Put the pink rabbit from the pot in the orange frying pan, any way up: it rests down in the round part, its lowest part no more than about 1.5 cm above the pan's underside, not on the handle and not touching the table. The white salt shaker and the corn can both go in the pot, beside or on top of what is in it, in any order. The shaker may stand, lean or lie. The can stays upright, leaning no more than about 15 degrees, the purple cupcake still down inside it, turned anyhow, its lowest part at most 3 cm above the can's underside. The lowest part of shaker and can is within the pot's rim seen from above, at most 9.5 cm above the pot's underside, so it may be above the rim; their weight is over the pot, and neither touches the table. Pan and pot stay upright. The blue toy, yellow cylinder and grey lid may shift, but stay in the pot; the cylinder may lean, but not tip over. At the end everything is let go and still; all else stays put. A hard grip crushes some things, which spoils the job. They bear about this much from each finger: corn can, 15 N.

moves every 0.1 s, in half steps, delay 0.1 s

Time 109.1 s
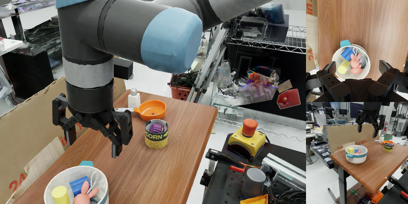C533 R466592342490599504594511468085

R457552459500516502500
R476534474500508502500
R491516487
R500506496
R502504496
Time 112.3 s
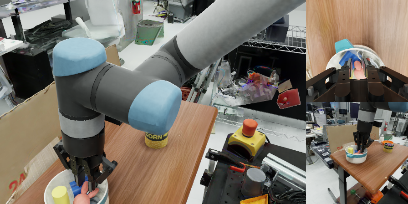C533 R463611343489599505591512461022

R500500502500500500487
R500500502500500500488
hold
R500490500
R500480500
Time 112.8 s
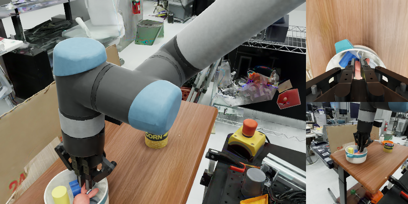C533 R463611343489599505591512461010

R500458500
R498442502
R498426502
R498418502
R505416516
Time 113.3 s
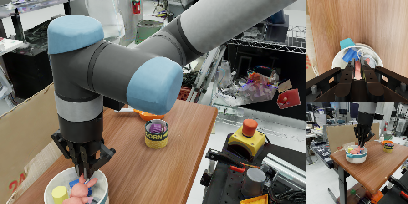C533 R464601343490599505591511461010

R512418531
R510446527
R503472512
R498492500
R498492500
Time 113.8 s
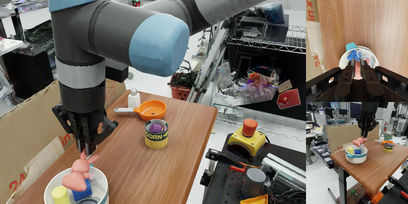C533 R465590347490599505591511461010

R498492500
R498494500
hold
hold
hold
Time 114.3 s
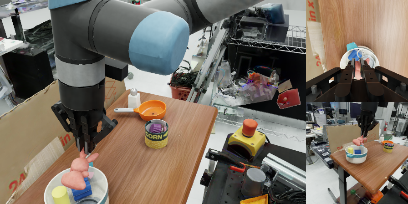C533 R465589347489599505591512461010

hold
R504502536500506498500
R522510628505520492500
R556522746509538485500
R550520694507530486500
R582526726505536482500
R619530746505540480500
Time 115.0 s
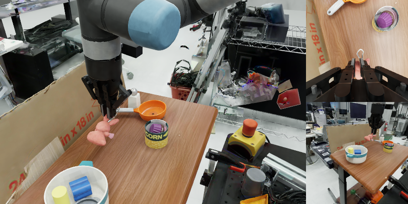C533 R473591381498599510583508445010

R607528715505536482500
R606524665503528486500
R579518611501518488500
R568516593499516490500
R519510521
